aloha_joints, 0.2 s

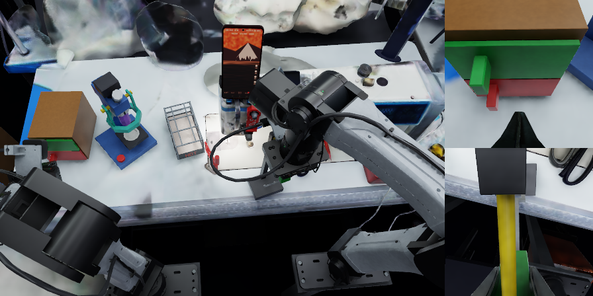R joints 38 76 77 -88 1 23, 169 -83 207, 6 1 -100, 26 -96 0, 22. L joints 60 92 43 -9 47 50, 274 439 87, 81 -6 -58, -7 -100 0, 0. Camera -105 65 826, 47 -4 -88, -8 -100 0
[1.046, 1.602, 0.753, -0.164, 0.826, 0.868, 0.00, 0.665, 1.328, 1.342, -1.536, 0.023, 0.398, 0.22]

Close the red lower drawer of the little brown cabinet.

[1.046, 1.602, 0.753, -0.164, 0.826, 0.868, 0.00, 0.656, 1.341, 1.352, -1.527, 0.023, 0.388, 0.00]
